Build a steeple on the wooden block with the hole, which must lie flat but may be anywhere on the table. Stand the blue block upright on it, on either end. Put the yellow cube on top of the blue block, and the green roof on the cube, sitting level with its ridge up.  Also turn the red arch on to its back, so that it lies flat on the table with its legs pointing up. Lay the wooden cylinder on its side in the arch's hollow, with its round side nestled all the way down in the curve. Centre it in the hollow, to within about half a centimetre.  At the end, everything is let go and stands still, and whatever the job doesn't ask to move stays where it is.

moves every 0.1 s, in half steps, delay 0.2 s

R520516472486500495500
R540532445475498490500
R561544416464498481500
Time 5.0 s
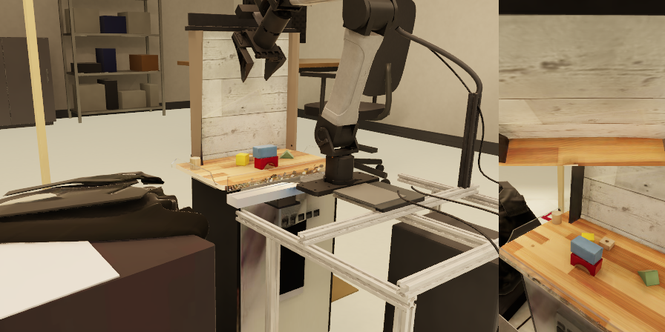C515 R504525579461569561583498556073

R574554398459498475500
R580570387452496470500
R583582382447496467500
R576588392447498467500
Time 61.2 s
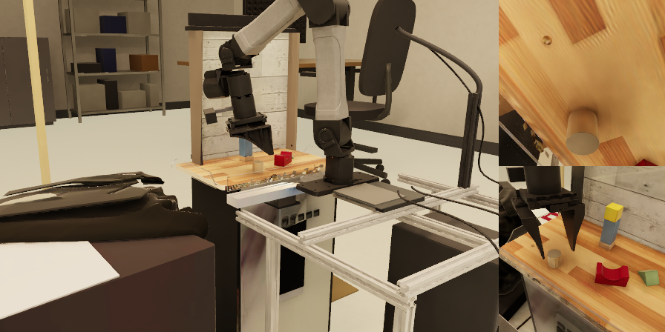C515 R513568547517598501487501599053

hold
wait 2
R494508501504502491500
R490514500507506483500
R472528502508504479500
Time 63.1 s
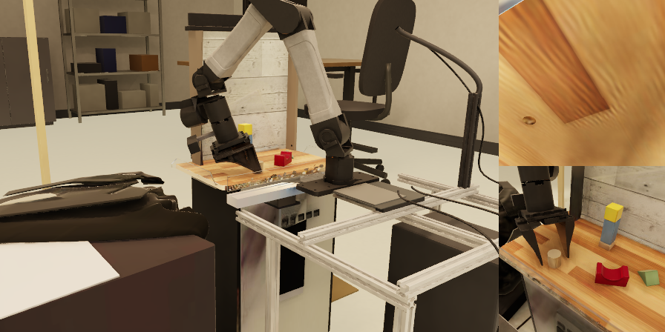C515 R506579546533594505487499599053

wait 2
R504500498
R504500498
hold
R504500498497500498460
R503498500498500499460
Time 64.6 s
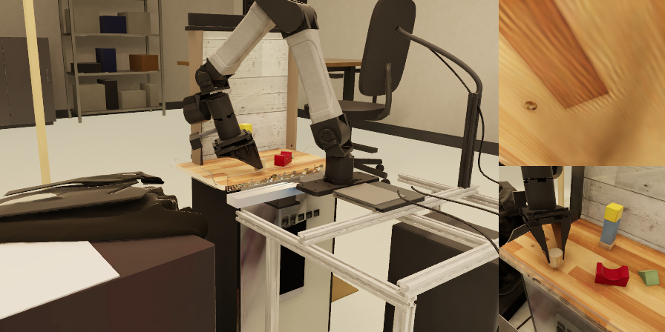C515 R508576547527596500492502600024

R520466547501524580490
R519470549507522582490
R516470549513520581490
R517468552518518580490
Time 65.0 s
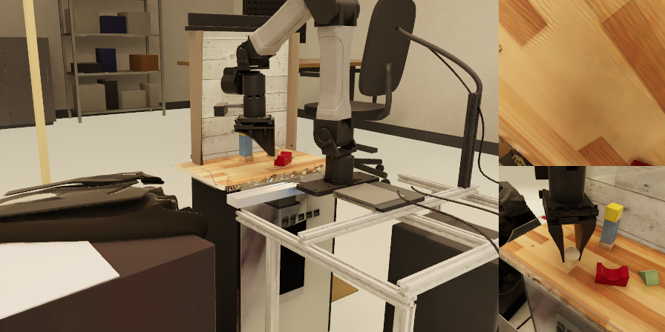C515 R518570553493600499512502599024

R517468555524518576490
R520468554527518572490
R518470547529514563490
R515470543528512553490
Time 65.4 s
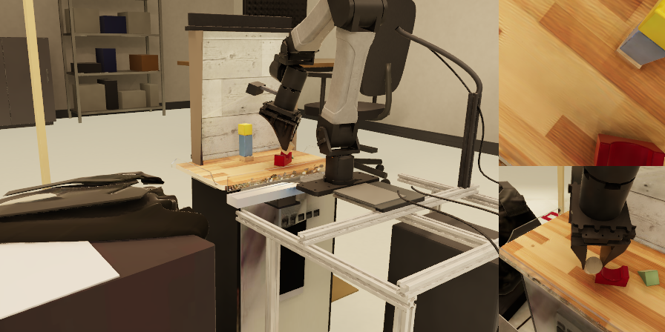C515 R526568560460591511532502595024

R514478535523510539490
R514484528517510527490
R505486521514504518490
R497486515513498512490
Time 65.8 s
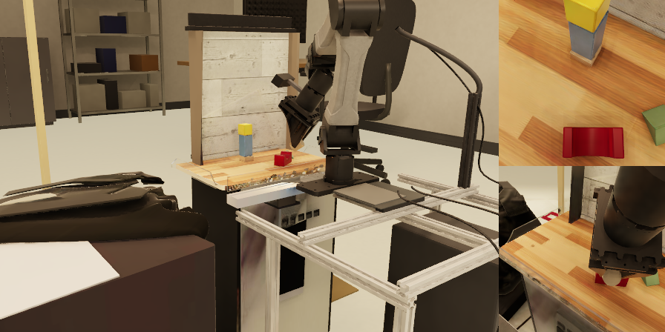C515 R532567564446581524544503590024

R491486513511496508490
R493486510510496507490
R494486508509496504490
R494486508509498504490
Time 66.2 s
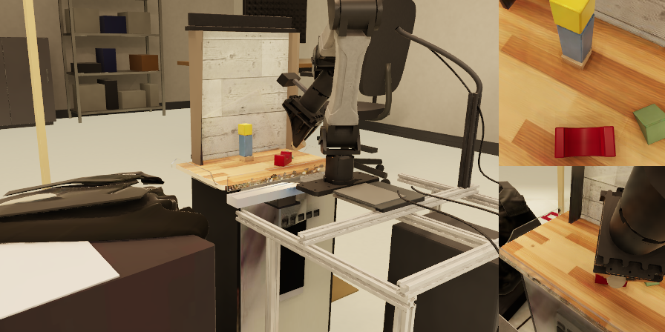C515 R532567565444579525545503589024

R497488508508498503490
R498490506506498502490
R499496502
hold
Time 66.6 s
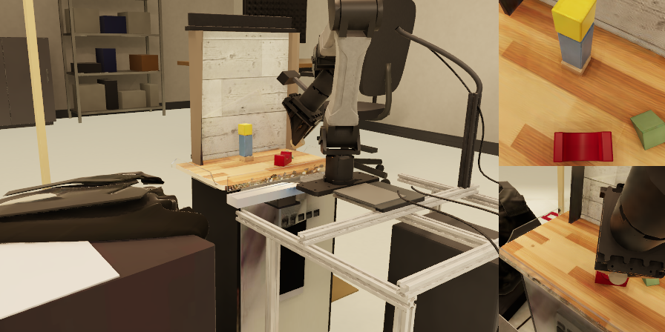C515 R532566565442577527544501590024

hold
hold
hold
hold
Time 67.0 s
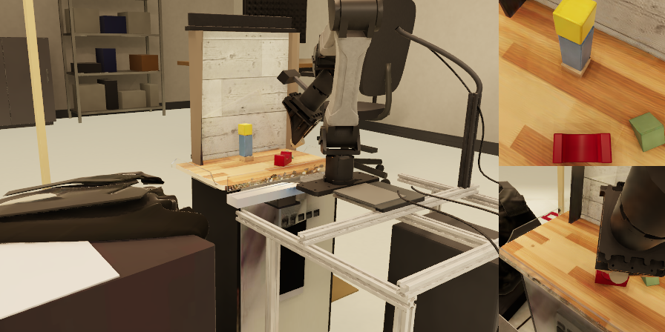C515 R531566566442577527543501590024

R481488516511498518490
R463476530525494538490
R457474535531494552490
R454476536534494562490
R459482529532496558490
R464486526528496553490
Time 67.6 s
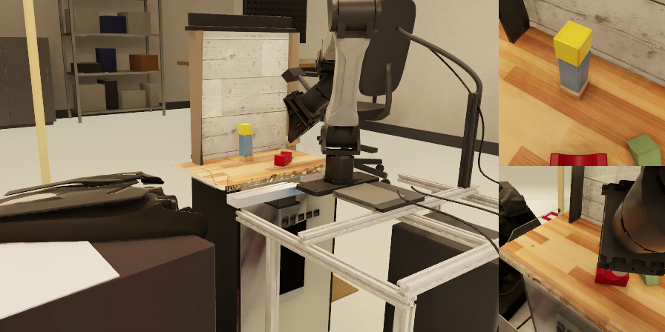C515 R528565569428560535543499590024

R472492522522498541490
R480498520516498532490
R488510513510500520490
R493520510505500514490
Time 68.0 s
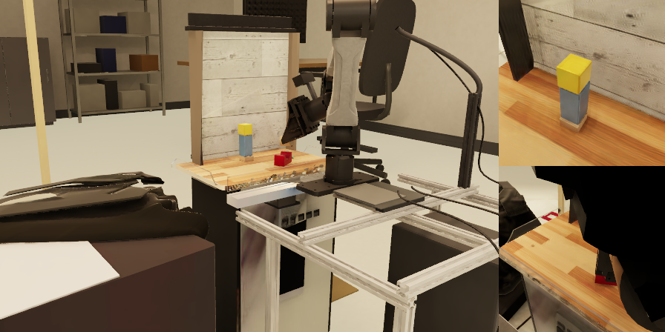C515 R523566570417539540543498590024

R496524505501500508490
R498524503
R499520502
R500518500496502502490
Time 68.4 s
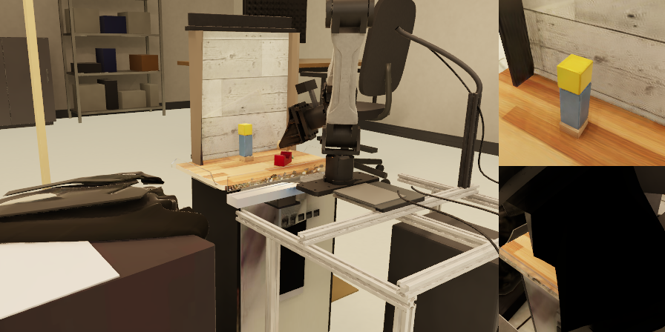C515 R523569571415534541543498590024

R500514500
R500512500493502503490
R500510497493502503490
R499512494493502503490
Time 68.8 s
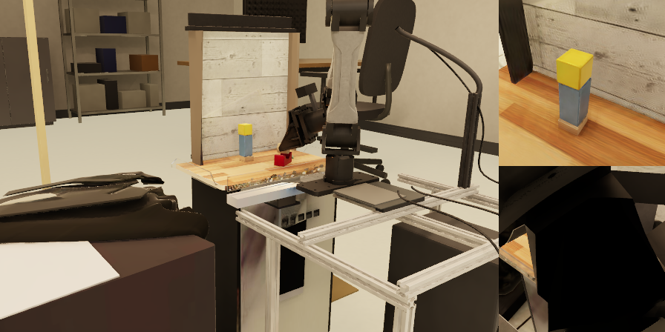C515 R523571571415534541543497590024

R499510494493502503490
R499510494493502503490
R500506497493502503490
R501504498
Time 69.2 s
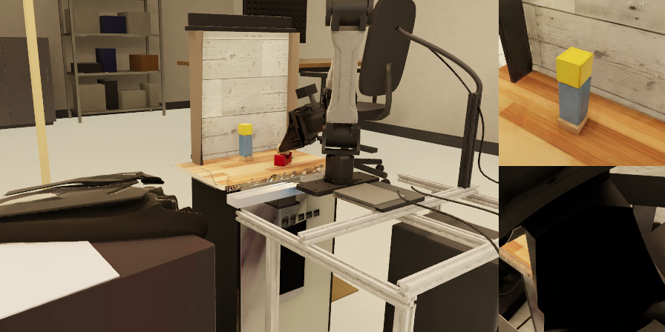C515 R522571571415534541543498590024

hold
hold
hold
hold
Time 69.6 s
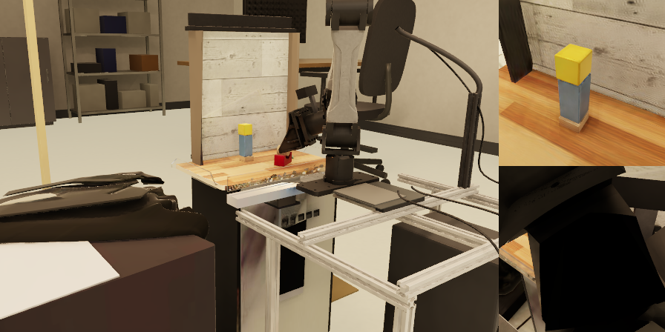C515 R523572570415534541544500590024

R500494503500498500529
R501488506501498498529
R501480498500498497528
R504472495498498496507
R508468496497494490500
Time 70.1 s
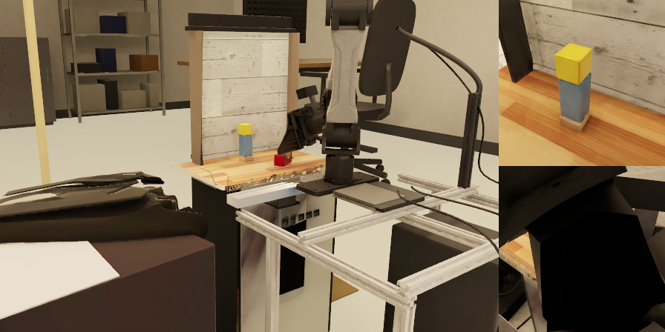C515 R523572570415534540544502590055

R514470498493492485500
R529480508490486476500
R542492513488482469500
R559510528485478459500
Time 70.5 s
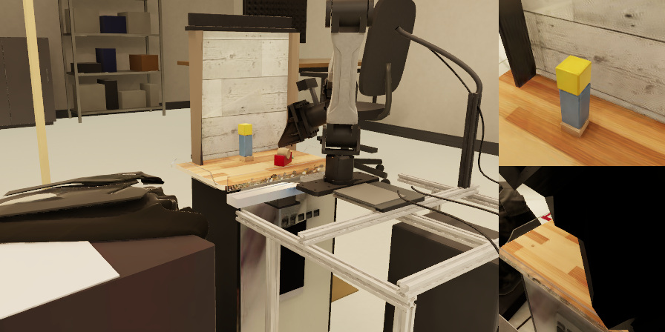C515 R524566572415538537541501591052

R568526532481474454500
R569534535482474453500
R566534538486474455500
R551530532489480465500
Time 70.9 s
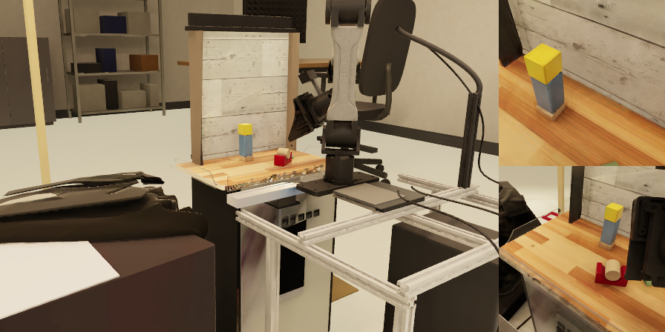C515 R533566582420554527532500595052

R539528528492486474500
R525518510495490484500
R516510502497492488500
R512504497499494492500
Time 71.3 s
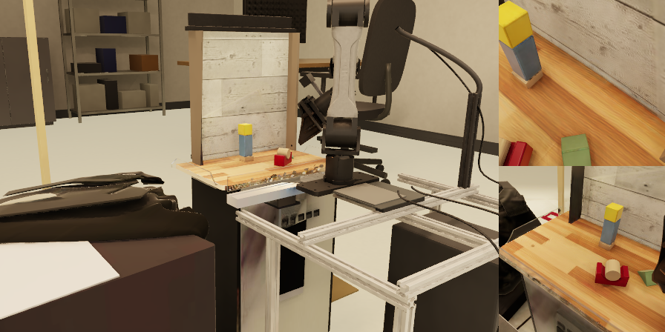C515 R538570588425563519525501597052

R510500500500496493500
R510502500500496493500
R509502501500498493500
R506502502500498493500
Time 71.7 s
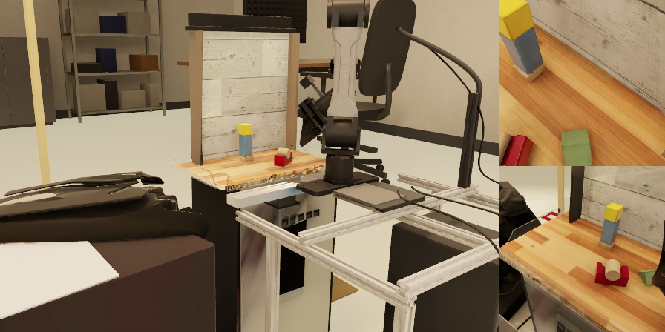C515 R539571588426564517524501597052

R504500501
hold
hold
hold
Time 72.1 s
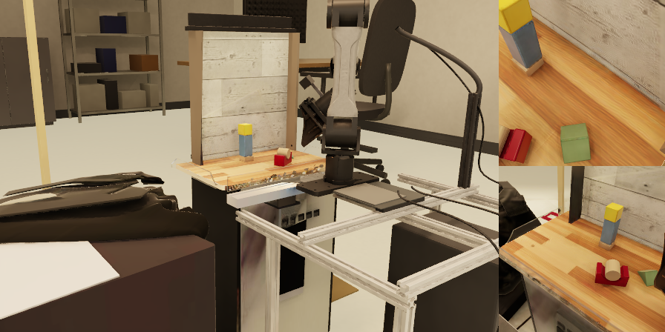C515 R540571588427567517523501597052

hold
R469496509508490516500
R443492518516482529500
R422504512515478538500
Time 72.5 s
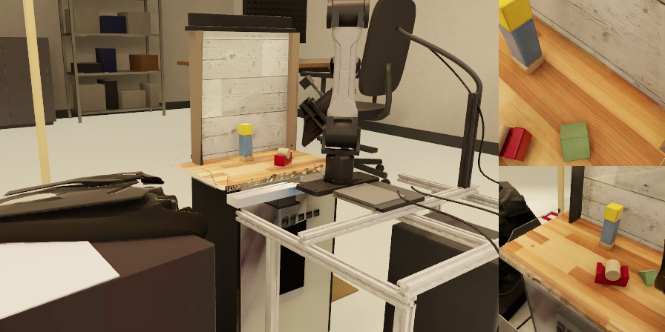C515 R540571588427567517523500597052

R412516505511478543500
R432528505508484533500
R453538503505490524500
R474532501503496512500
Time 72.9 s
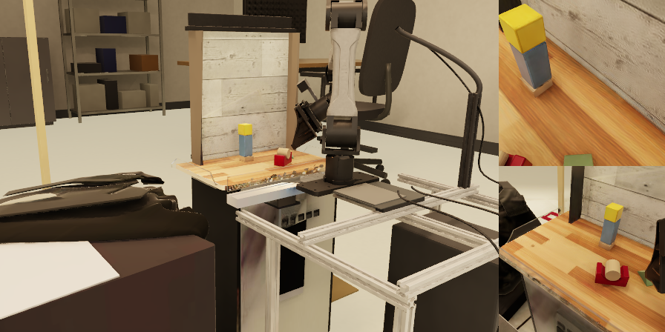C515 R530574589417554511513500599052

R484522501501498508500
R487510501503498507500
R488504499503498507500
R488500499503498507500
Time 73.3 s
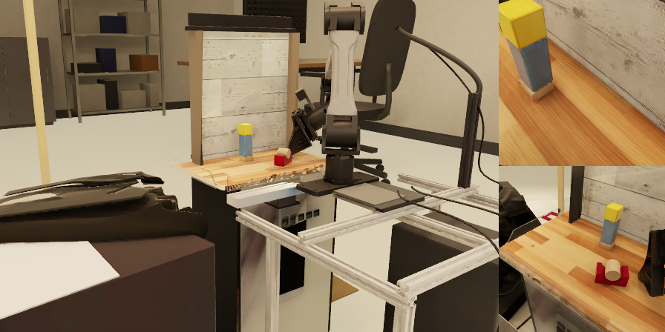C515 R529579589415552509512501599052

R488500499503498507500
R488498499503500507500
R488498499501500508500
R490500497501500506500
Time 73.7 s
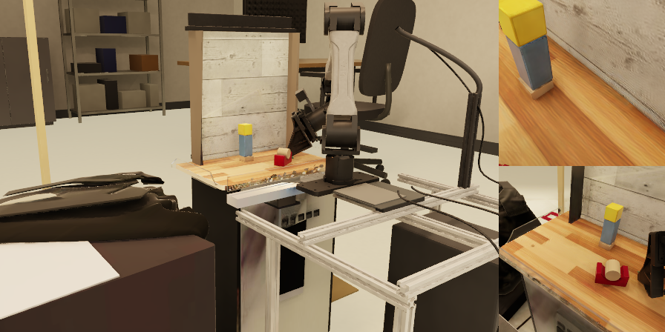C515 R529579590415552509511500599052

R491502496
R495502494
R498502496
hold
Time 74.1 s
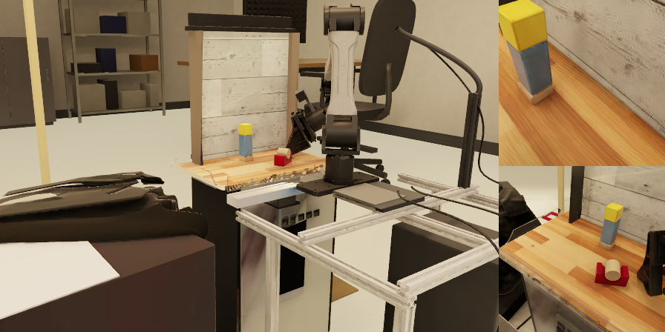C515 R527579590414550510511499599052

hold
hold
R501500498497500500460
R501500498497500500460
R501494496497500500461
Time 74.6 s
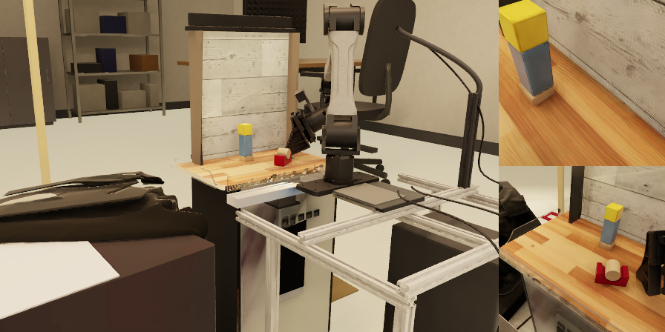C515 R527579589414550510511499599039

R500488493494502501475
R503472500497506498475
R504458508500510497475
R499438509502520497490
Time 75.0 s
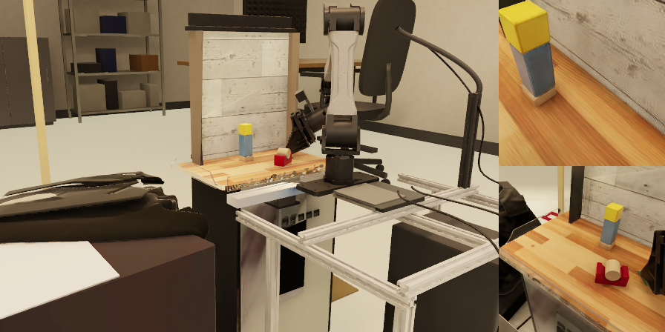C515 R527579589413549509511502599025

R491422509505528496490
R482418497505538496490
R478422496505544496490
R480430490502552497490
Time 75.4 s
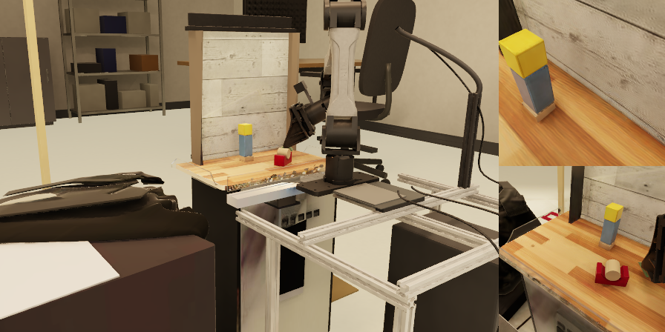C515 R525570587415549518522503598025

R481434491501556496490
R483434490501564496490
R485434487500570497490
R482430480498572499490
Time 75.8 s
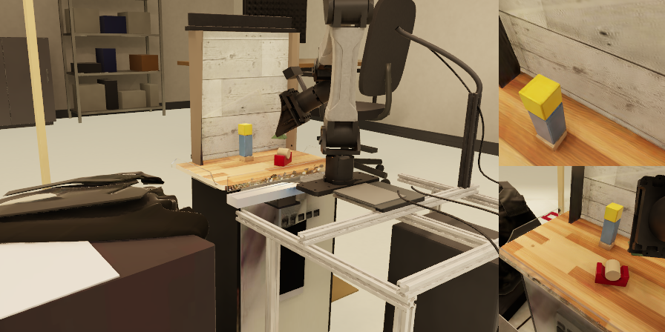C515 R519561580421551535542503591025

R483428475500574500490
R481430479503564502490
R487438481505556504490
R490468483500540503490
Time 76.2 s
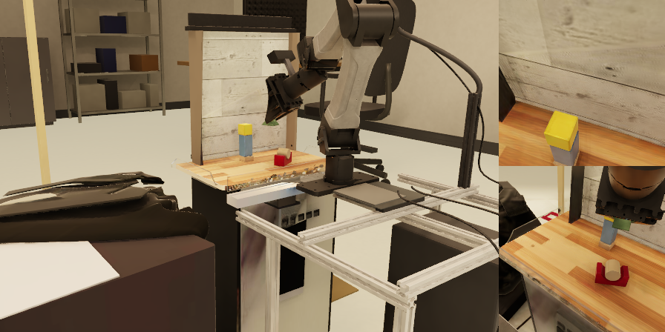C515 R511549574433550554563500578025

R487490481497524500490
R497502488495516496490
R508506496497512498490
R516504502498512496490
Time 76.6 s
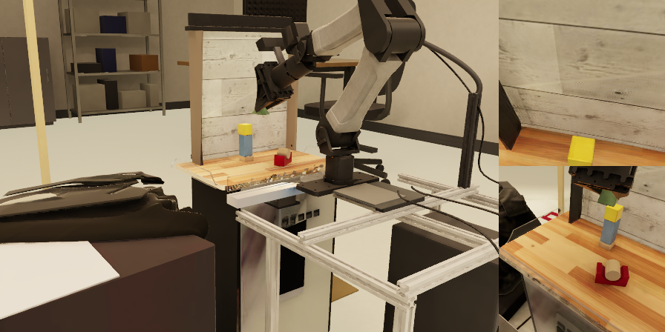C515 R506545570437548561570501572025

R516500502500510497490
R513500499500508497490
R513500499500506497490
R510498500
